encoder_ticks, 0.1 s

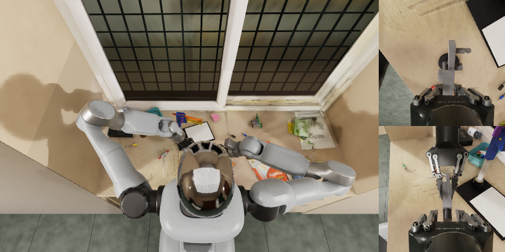R joints -13 21 -50 129 49 -36 -18, 322 -48 179, 20 65 -73, 96 -26 2, 37. L joints 133 56 -64 -112 115 -4 -24, 339 3 153, -12 -53 -84, 96 -27 3, 23. Camera -151 26 1309, 50 2 -86, 0 -100 -2
1897,2289,1479,3519,2608,1642,1846,37,3566,2687,1319,777,3357,1999,1772,23

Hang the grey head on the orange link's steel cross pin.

1924,2293,1448,3514,2613,1648,1856,37,3566,2687,1319,777,3357,1999,1772,0
